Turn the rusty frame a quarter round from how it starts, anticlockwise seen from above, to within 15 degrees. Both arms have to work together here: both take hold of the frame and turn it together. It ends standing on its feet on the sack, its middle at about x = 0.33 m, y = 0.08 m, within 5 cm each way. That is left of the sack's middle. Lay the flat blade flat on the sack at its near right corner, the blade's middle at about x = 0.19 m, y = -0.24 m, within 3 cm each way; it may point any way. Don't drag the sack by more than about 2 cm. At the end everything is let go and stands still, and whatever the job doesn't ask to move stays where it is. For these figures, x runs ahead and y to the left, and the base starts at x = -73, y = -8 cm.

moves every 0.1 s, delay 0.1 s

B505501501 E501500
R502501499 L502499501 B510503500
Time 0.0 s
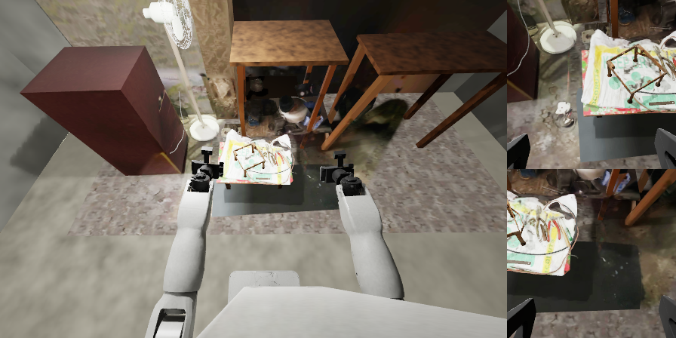C560 R590683362509562578599485501089e580651211 L447679367494559580599514497089e452651215 E500560

R502501499 L501498501 B514504500
R502501500 L501499501 B518505500
R502501499 B519506500
R502501499 B519506500
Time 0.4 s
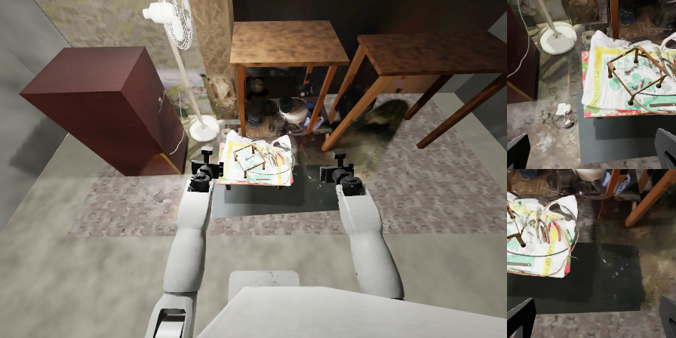C560 R590683362509562578599485501089e580651211 L447679367494559580599514497089e452651215 E500560

B519507500
B519507500
B519507500
B519506500
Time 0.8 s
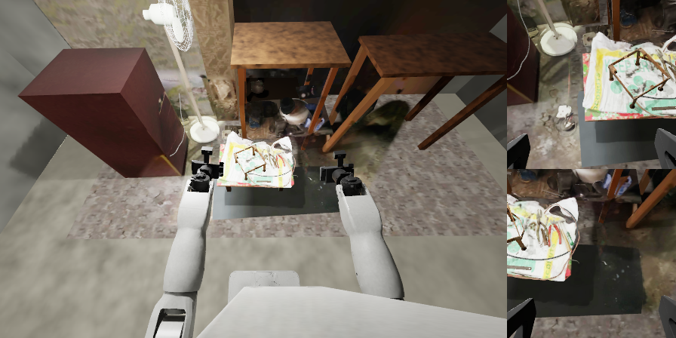C560 R590683362509562578599485501089e580651211 L447679367494559580599514497089e452651215 E500560

B519506500
B519506500
B519506500
B519507500
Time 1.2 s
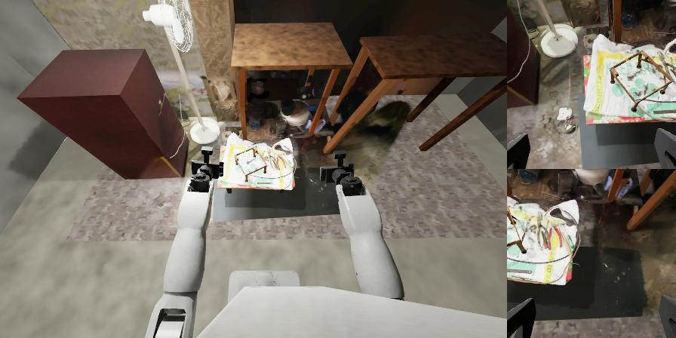C560 R590683362509562578599485501089e580651211 L447679367494559580599514497089e452651215 E500560

B519507500
B519507500
B519506499
B519506499
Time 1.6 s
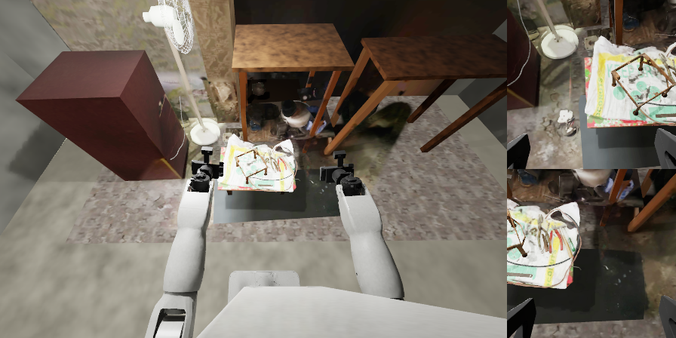C560 R590683362509562578599485501089e580651211 L447679367494559580599514497089e452651215 E500560

B518506500
B518506500
B518506500
B519506500
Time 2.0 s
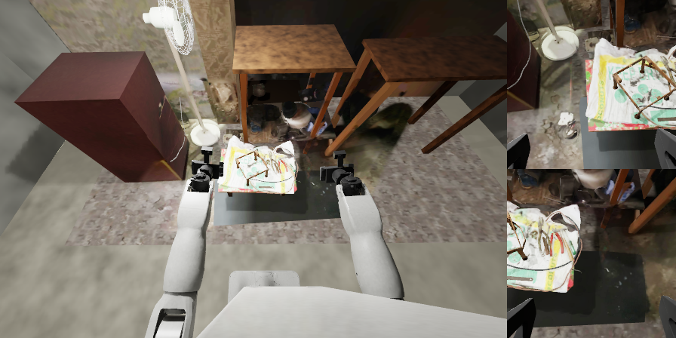C560 R590683362509562578599485501089e580651211 L447679367494559580599514497089e452651215 E500560

B519507500
B519507500
B519507500
B519506500
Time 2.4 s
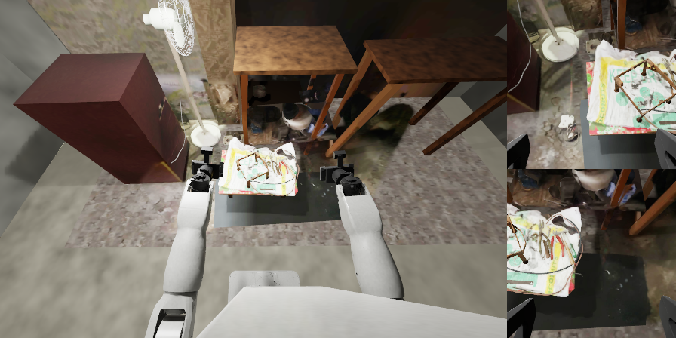C560 R590683362509562578599485501089e580651211 L447679367494559580599514497089e452651215 E500560

B519506500
B519506500
B519506500
B519507499
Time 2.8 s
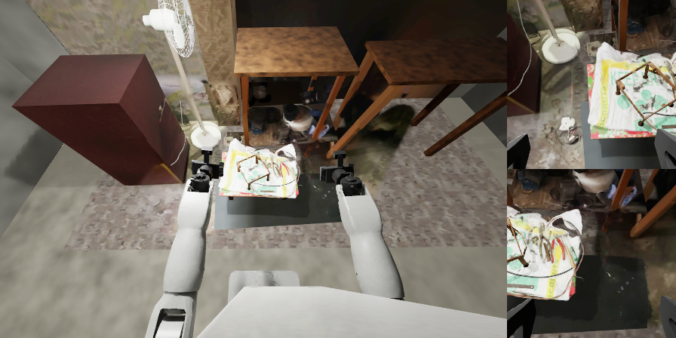C560 R590683362509562578599485501089e580651211 L447679367494559580599514497089e452651215 E500560

B519507499
B519507500
B519506500
B519506500
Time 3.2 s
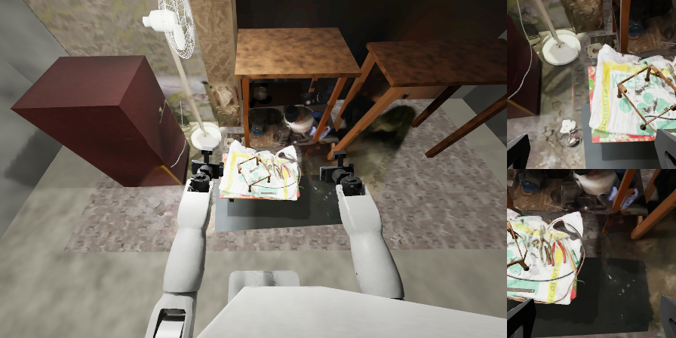C560 R590683362509562578599485501089e580651211 L447679367494559580599514497089e452651215 E500560

B519506500
B519506500
B519506500
B519507500
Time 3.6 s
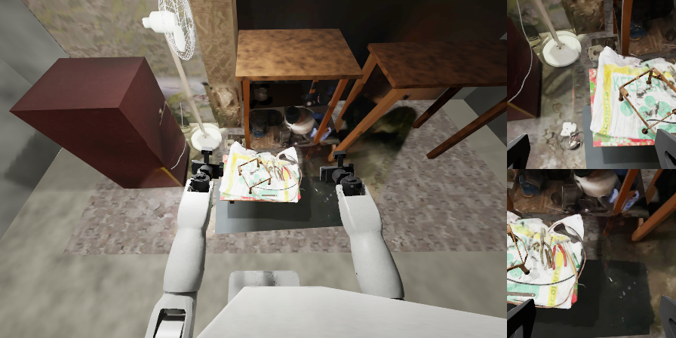C560 R590683362509562578599485501089e580651211 L447679367494559580599514497089e452651215 E500560

B519507500
B519507500
B519506499
B519506500
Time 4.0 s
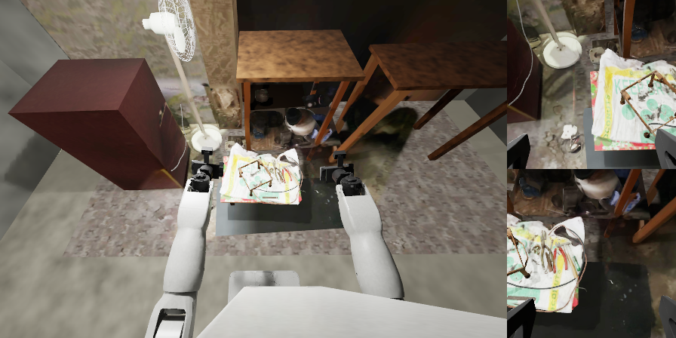C560 R590683362509562578599485501089e580651211 L447679367494559580599514497089e452651215 E500560

B519506500
B519506500
B519507500
B519507500
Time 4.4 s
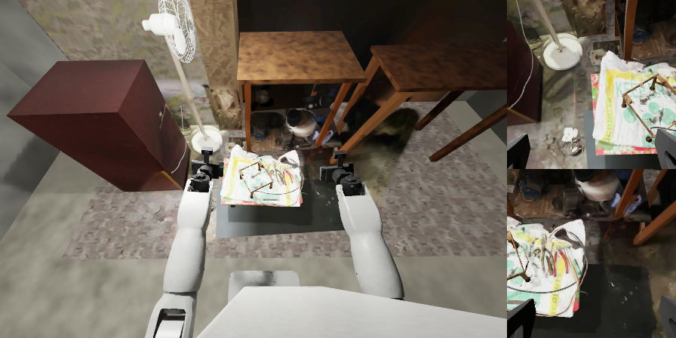C560 R590683362509562578599485501089e580651211 L447679367494559580599514497089e452651215 E500560

B519507500
B519506500
B519506499
B519506499
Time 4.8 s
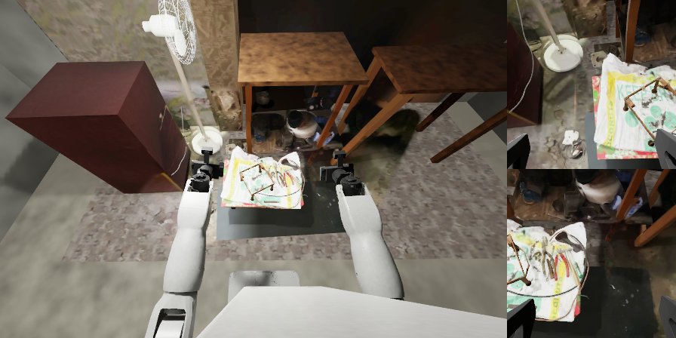C560 R590683362509562578599485501089e580651211 L447679367494559580599514497089e452651215 E500560

B518506500
B518506500
B518506500
B519507500
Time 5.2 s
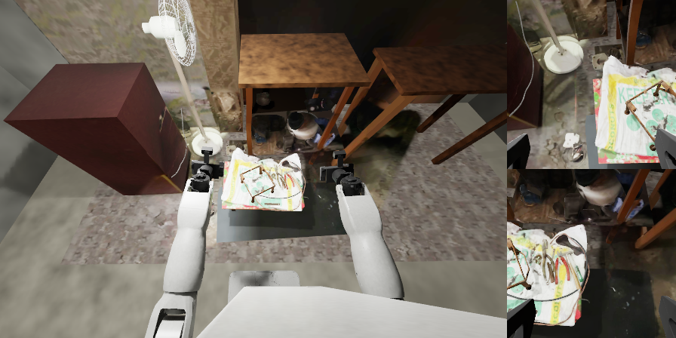C560 R590683362509562578599485501089e580651211 L447679367494559580599514497089e452651215 E500560

B519507499
B519507499
B519507500
B519506500
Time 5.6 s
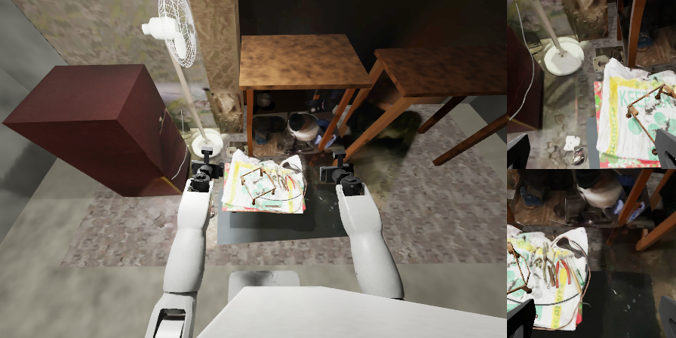C560 R590683362509562578599485501089e580651211 L447679367494559580599514497089e452651215 E500560

B519506500
B519506500
B519506500
B519506500
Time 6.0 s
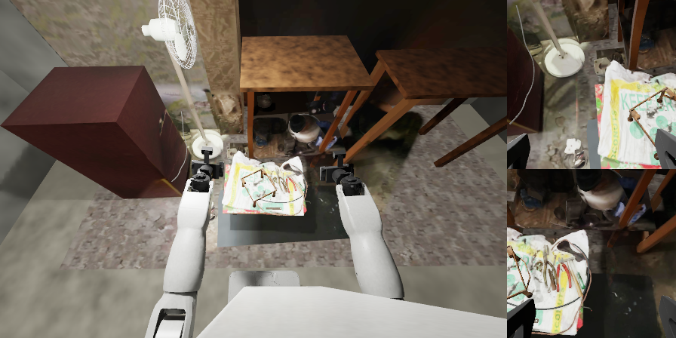C560 R590683362509562578599485501089e580651211 L447679367494559580599514497089e452651215 E500560

B519507499
B519507499
B519507500
B519506500
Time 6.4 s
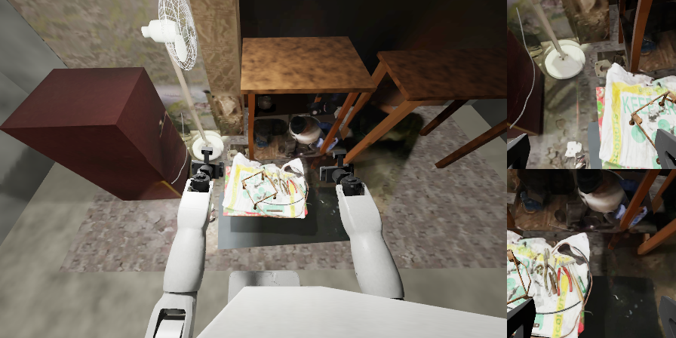C560 R590683362509562578599485501089e580651211 L447679367494559580599514497089e452651215 E500560

B519506500
B519506500
B519506500
B519507500
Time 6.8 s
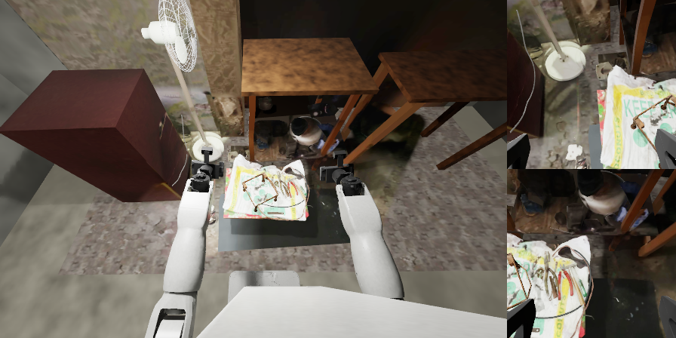C560 R590683362509562578599485501089e580651211 L447679367494559580599514497089e452651215 E500560

B519507499
B519507500
B519506500
B519506500
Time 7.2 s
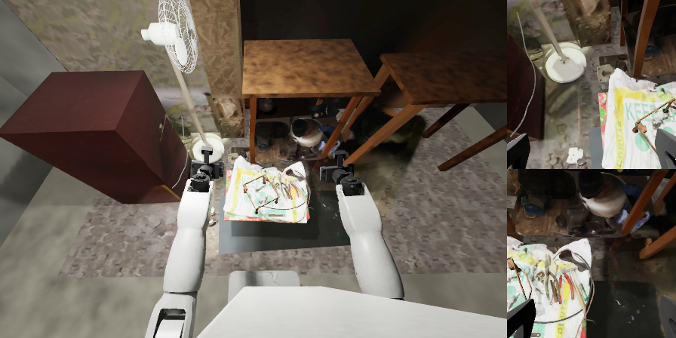C560 R590683362509562578599485501089e580651211 L447679367494559580599514497089e452651215 E500560

B519506500
B519506499
B519506499
B519506500
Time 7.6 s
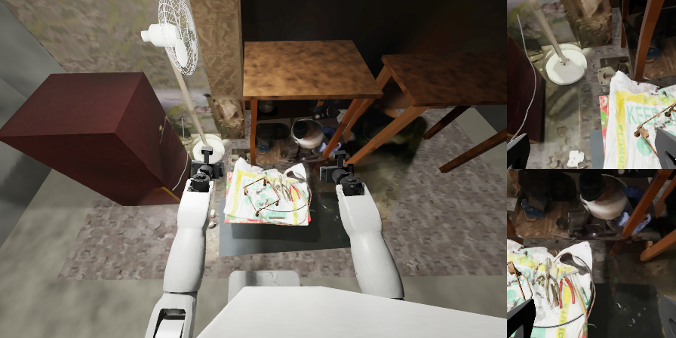C560 R590683362509562578599485501089e580651211 L447679367494559580599514497089e452651215 E500560

B519507500
B519507500
B519507500
B519506500
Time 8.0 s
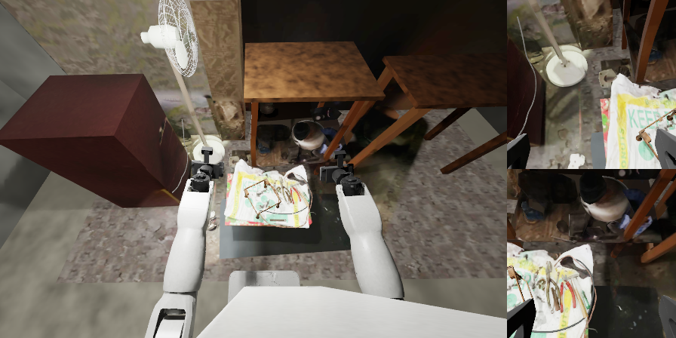C560 R590683362509562578599485501089e580651211 L447679367494559580599514497089e452651215 E500560

B519506500
B519506499
B519506500
B519507500
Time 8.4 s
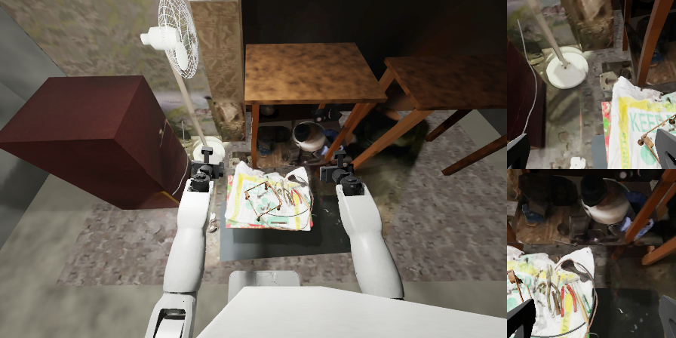C560 R590683362509562578599485501089e580651211 L447679367494559580599514497089e452651215 E500560

B518507500
B518507500
B518506500
B519506499
